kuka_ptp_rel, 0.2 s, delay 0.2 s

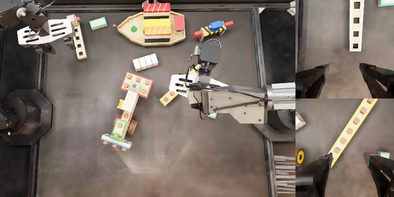R joints -1 5 17 -25 74 109, 95 -127 129, 38 -9 -92, -21 -98 1, 53. L joints 50 -11 34 3 66 -53, 217 295 114, 2 -2 -100, 22 -97 3, 52. Camera -29 15 697, 13 0 -99, -1 -100 0

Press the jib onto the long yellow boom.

R: PTP_REL {A1 -5.39, A2 -1.34, A3 1.57, A4 4.13, A5 -1.39, A6 -0.07}
R: GRIP(53.9)
L: PTP_REL {A1 -0.14, A2 -0.10, A3 -0.01, A4 0.06, A5 0.10, A6 -0.17}
L: GRIP(53.2)
